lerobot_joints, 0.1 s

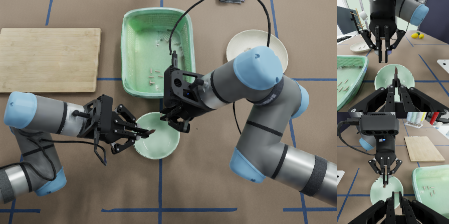R joints 33 -56 87 -45 120 -7, 432 -20 121, 1 55 -84, 100 -1 0, 16. L joints -30 -123 -68 -181 -118 -5, 393 39 78, -2 -82 -58, -100 2 0, 11. Camera 189 -18 796, 35 -1 -94, -1 -100 1
{"right_j1.pos": 32.7, "right_j2.pos": -56.0, "right_j3.pos": 86.5, "right_j4.pos": -44.7, "right_j5.pos": 120.5, "right_j6.pos": -7.5, "right_grip.pos": 18, "left_j1.pos": -29.7, "left_j2.pos": -122.8, "left_j3.pos": -68.3, "left_j4.pos": -181.2, "left_j5.pos": -118.4, "left_j6.pos": -4.6, "left_grip.pos": 12}

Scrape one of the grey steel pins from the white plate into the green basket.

{"right_j1.pos": 40.4, "right_j2.pos": -47.5, "right_j3.pos": 77.5, "right_j4.pos": -52.7, "right_j5.pos": 127.0, "right_j6.pos": -14.1, "right_grip.pos": 0, "left_j1.pos": -29.7, "left_j2.pos": -122.8, "left_j3.pos": -68.3, "left_j4.pos": -181.3, "left_j5.pos": -118.4, "left_j6.pos": -4.6, "left_grip.pos": 0}
